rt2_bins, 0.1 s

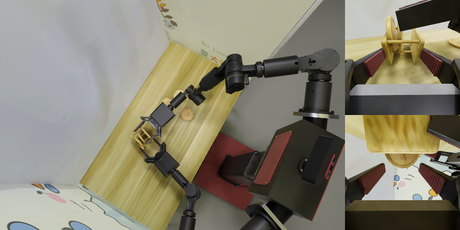R 579 174 98, 29 93 -21, -95 30 -1, 81. L 541 181 39, 88 -27 -38, -29 -96 0, 75. Camera 340 247 1478, 11 -19 -98, -87 -49 0

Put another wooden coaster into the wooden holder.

0 127 123 132 125 126 129 0 128 128 128 128 128 128 50
